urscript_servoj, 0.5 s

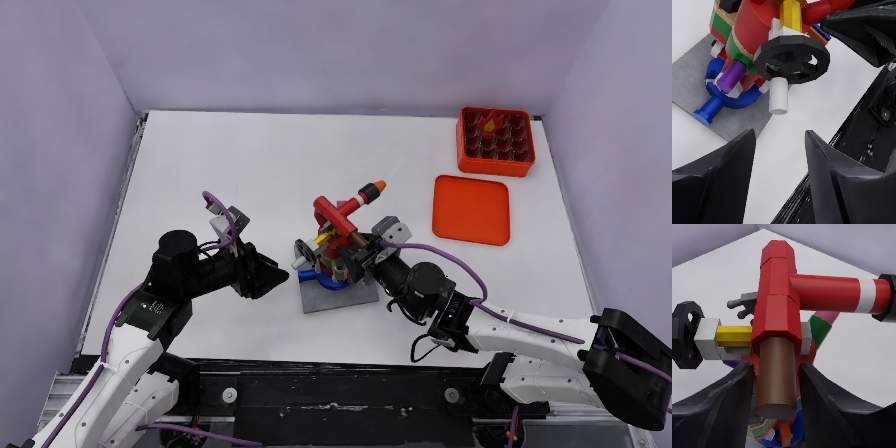R joints 57 67 24 42 16 1, 241 -16 213, 76 65 -1, 65 -76 0, 31. L joints -19 40 28 -10 37 -18, 192 119 200, 50 -82 -30, -65 -58 49, 36. Camera -166 15 965, 51 0 -86, 0 -100 0
servoj([0.9865, 1.1770, 0.4251, 0.7309, 0.2845, 0.0178]) # right
rq_move(164) # right
servoj([-0.3366, 0.6917, 0.4891, -0.1690, 0.6540, -0.3188]) # left
rq_move(151) # left

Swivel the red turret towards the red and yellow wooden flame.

servoj([0.9802, 1.1888, 0.4324, 0.7480, 0.2724, 0.0120]) # right
rq_move(161) # right
rq_move(150) # left
